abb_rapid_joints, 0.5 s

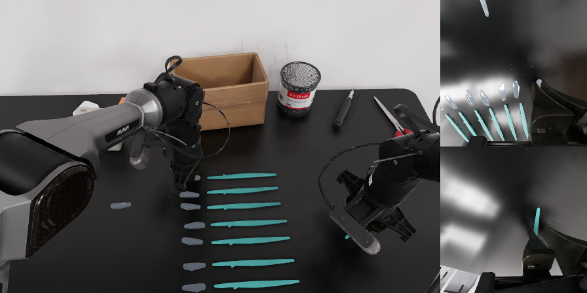R joints 16 103 -50 -2 38 -108, 290 -232 13, 5 -5 -100, 81 59 1, 23. L joints -30 130 -98 1 63 -110, 393 94 15, -1 0 -100, 99 -12 -1, 8. Camera 22 29 593, 61 0 -79, -1 -100 -1
T_ROB_R: MoveAbsJ [15.6,102.7,-50.4,-1.8,38.3,-108.3], vmax, fine, tool0;
T_ROB_R: g_MoveTo 23.1;
T_ROB_L: MoveAbsJ [-30.2,130.0,-97.9,1.1,62.9,-109.8], vmax, fine, tool0;
T_ROB_L: g_MoveTo 7.6;

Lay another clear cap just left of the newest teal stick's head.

T_ROB_R: MoveAbsJ [16.1,102.9,-49.9,-2.6,37.6,-107.1], vmax, fine, tool0;
T_ROB_R: g_MoveTo 5.4;
T_ROB_L: MoveAbsJ [-30.2,130.0,-97.7,1.1,62.8,-109.8], vmax, fine, tool0;
T_ROB_L: g_MoveTo 18.3;
